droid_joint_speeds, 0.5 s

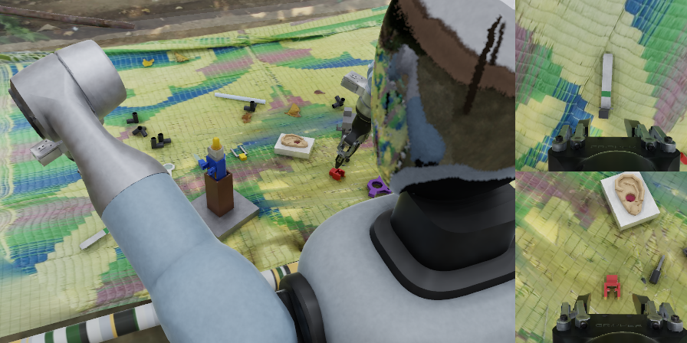R joints 61 63 -130 78 119 -32 -15, 605 -253 65, 22 15 -96, 53 -85 -1, 57. L joints -59 -70 145 -58 90 -12 -55, 611 341 86, 5 -9 -99, 90 43 1, 47. Camera -243 272 883, 71 -24 -66, -32 -95 0

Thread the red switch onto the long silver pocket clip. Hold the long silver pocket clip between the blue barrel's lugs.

[0.02, 0.10, -0.14, 0.00, 0.10, 0.10, -0.03, 0.44, 0.02, -0.01, 0.00, 0.00, 0.02, 0.02, 0.00, 0.54]
